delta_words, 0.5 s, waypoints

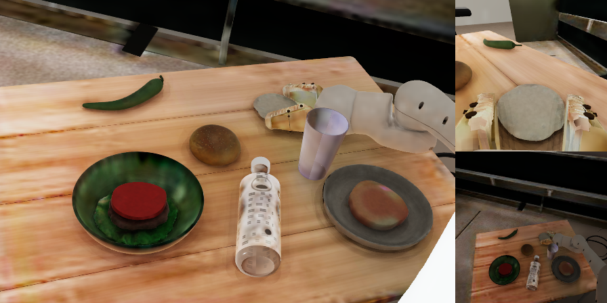R 189 688 911, -89 29 36, 37 0 93, 96. Camera 704, 9 67 74, 99 -13 0

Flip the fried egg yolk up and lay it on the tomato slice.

R up 23 away 1 tipaway 0 close 4
